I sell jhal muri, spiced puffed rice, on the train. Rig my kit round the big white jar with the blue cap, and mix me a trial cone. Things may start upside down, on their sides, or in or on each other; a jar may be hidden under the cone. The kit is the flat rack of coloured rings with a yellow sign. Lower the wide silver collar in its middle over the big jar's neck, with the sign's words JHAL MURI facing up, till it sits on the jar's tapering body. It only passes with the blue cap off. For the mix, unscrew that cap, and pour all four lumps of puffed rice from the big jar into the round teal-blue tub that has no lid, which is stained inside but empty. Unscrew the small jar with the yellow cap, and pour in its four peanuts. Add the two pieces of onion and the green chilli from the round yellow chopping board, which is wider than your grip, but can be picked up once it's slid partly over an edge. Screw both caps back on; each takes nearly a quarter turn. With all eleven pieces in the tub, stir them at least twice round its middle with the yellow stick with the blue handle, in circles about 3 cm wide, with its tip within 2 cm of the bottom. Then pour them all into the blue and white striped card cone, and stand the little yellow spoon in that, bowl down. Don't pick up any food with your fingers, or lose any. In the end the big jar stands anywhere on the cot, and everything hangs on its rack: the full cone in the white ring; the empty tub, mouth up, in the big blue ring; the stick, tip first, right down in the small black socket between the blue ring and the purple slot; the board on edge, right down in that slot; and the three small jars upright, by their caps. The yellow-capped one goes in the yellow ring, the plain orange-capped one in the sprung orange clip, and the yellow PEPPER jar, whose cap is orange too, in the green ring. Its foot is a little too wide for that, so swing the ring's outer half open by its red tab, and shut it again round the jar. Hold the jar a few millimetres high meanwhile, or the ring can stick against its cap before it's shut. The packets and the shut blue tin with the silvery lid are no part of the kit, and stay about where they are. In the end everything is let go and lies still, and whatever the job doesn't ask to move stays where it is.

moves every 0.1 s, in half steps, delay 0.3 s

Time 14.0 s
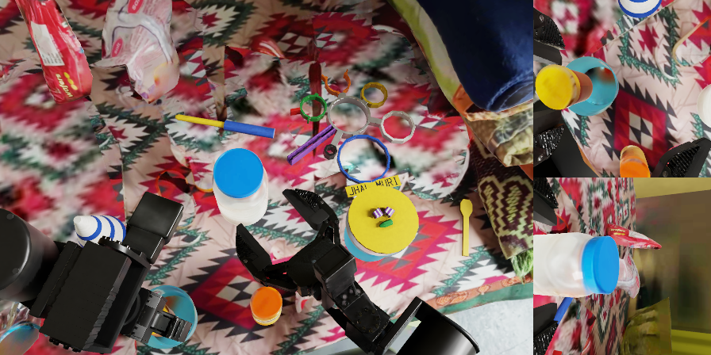C569 R499682308439518577579500562082e599647202 L461675261500600499593500464050e392597229

L455492461500484502490
L452512456502482500490
L461514465500486500490
L475534474500490502490
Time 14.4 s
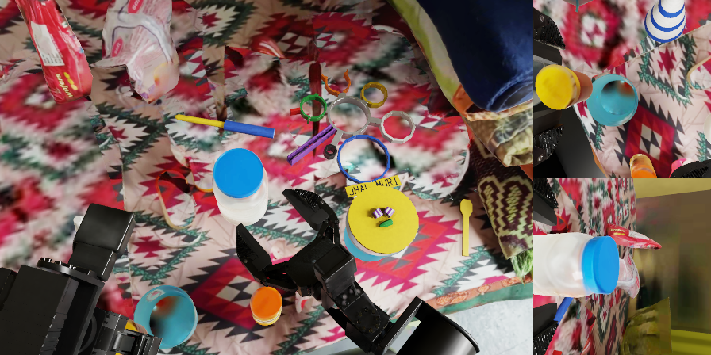C569 R499682308439518577579500562082e599647202 L452667253499600500597501476050e386589215

L482556481500492500490
L484554478498492500490
L489556487498494502490
L495558495
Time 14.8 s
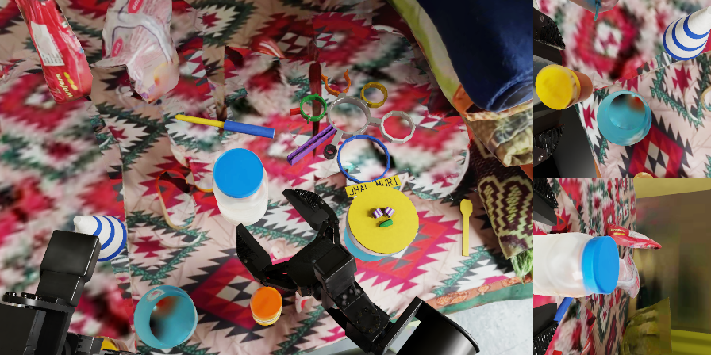C569 R499682308439518577579500562082e599647202 L447672248499600501599501483050e384589205

L497556495
L499540496
L498532498
L500528498
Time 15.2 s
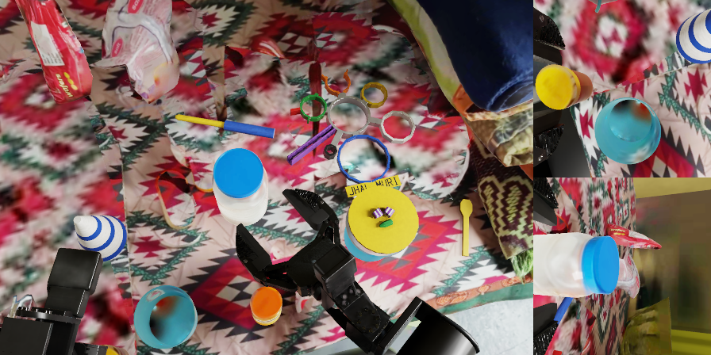C569 R499682308439518577579500562082e599647202 L445684246499600500599501486050e384591204

L498526498
L500520498500498500490
L500516500
L500516500
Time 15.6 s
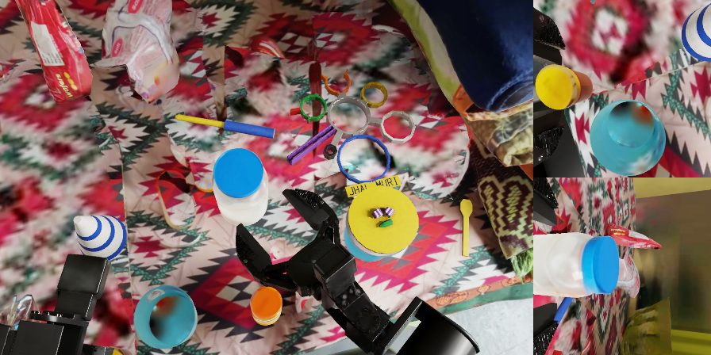C569 R499682308439518577579500562082e599647202 L445690246499600500599501486050e385593205

L500516500
L500514500
L500510500
L500506502
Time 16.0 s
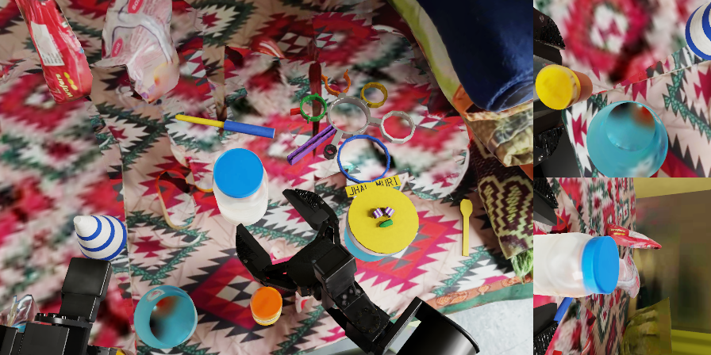C569 R499682308439518577579500562082e599647202 L445694246499600500599501487050e385594205

hold
hold
hold
hold
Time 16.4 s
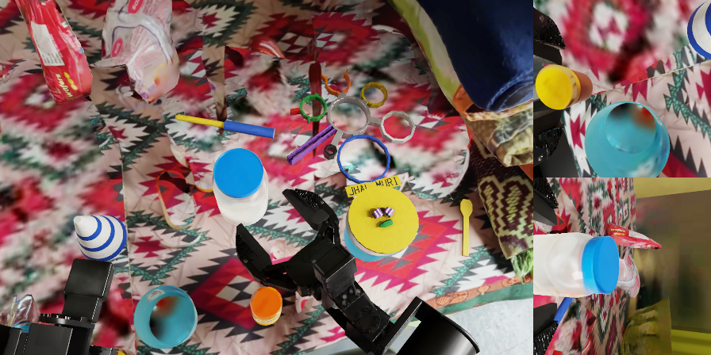C569 R499682308439518577579500562082e599647202 L445695245499600500599501487050e385595206

L500506500
L500512500
L498510500
L498510500
L500512500
L500510498
